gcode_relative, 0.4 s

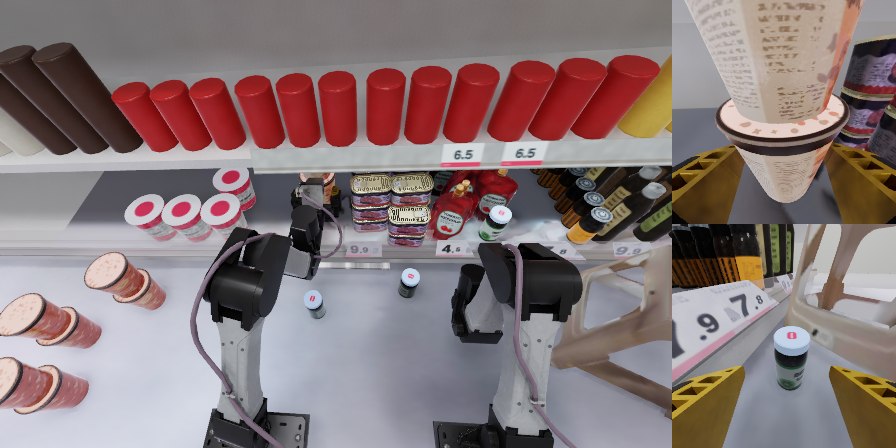R 328 -385 -36, 33 -93 -18, -94 -33 1, 83. L 563 136 83, 100 -4 -4, -4 -100 0, 75. Camera 26 9 700, 56 10 -82, 5 -100 -8

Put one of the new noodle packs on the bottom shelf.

T1 G91 G1 X0.2 Y0.3 Z-0.3 A0.0 B0.2 C0.1 S83.2
T2 G91 G1 X20.7 Y-0.7 Z-13.4 A0.0 B0.2 C0.0 S70.5
